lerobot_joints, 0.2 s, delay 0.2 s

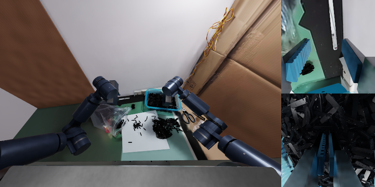R joints 144 -104 46 55 21 -92 -37, 597 -189 51, 23 6 -97, -96 16 -22, 4. L joints -116 -107 132 -92 6 103 -132, 588 183 107, 37 -8 -93, 93 0 37, 39. Torso joints 551. Base. Head 0 52. Camera 154 1 703, 62 0 -78, 0 -100 0
{"right_j1.pos": 144.4, "right_j2.pos": -103.9, "right_j3.pos": 46.1, "right_j4.pos": 54.8, "right_j5.pos": 21.2, "right_j6.pos": -91.6, "right_j7.pos": -37.2, "right_grip.pos": 5, "left_j1.pos": -115.9, "left_j2.pos": -106.8, "left_j3.pos": 132.0, "left_j4.pos": -91.6, "left_j5.pos": 6.2, "left_j6.pos": 102.8, "left_j7.pos": -132.2, "left_grip.pos": 43, "t1.pos": 551.3, "forward.pos": 0.0, "left.pos": 0.0, "turn_left.pos": 0.0, "pan.pos": 0.0, "tilt.pos": 51.5}

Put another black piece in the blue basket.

{"right_j1.pos": 144.4, "right_j2.pos": -103.9, "right_j3.pos": 46.1, "right_j4.pos": 54.8, "right_j5.pos": 21.2, "right_j6.pos": -91.6, "right_j7.pos": -37.2, "right_grip.pos": 17, "left_j1.pos": -115.9, "left_j2.pos": -106.8, "left_j3.pos": 132.0, "left_j4.pos": -91.6, "left_j5.pos": 6.2, "left_j6.pos": 102.8, "left_j7.pos": -132.2, "left_grip.pos": 43, "t1.pos": 551.3, "forward.pos": 0.0, "left.pos": 0.0, "turn_left.pos": 0.0, "pan.pos": 0.0, "tilt.pos": 51.4}
